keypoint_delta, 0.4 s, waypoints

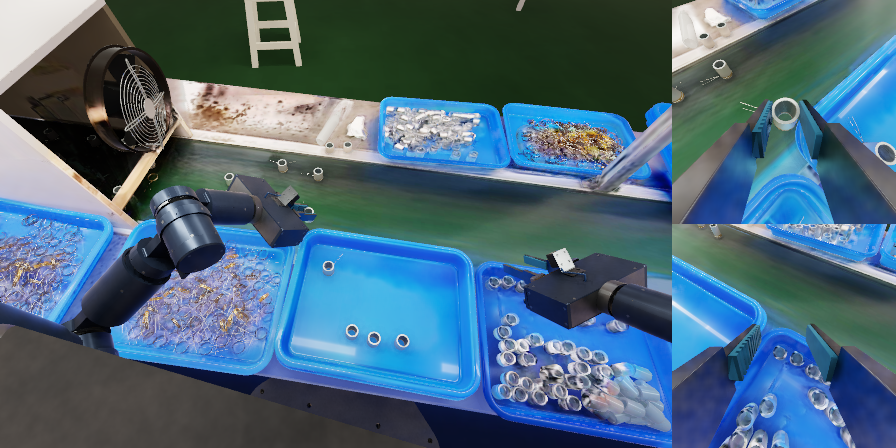R 363 566 264, -28 71 65, 92 0 39, 43. L -61 592 403, 55 71 45, 63 0 -78, 24. Base. Head 14 57. Camera 675, 1 85 53, 100 -1 0

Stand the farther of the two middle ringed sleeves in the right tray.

R500500500504500502496500498 L565498431509499469531500468 B500500500 E499499
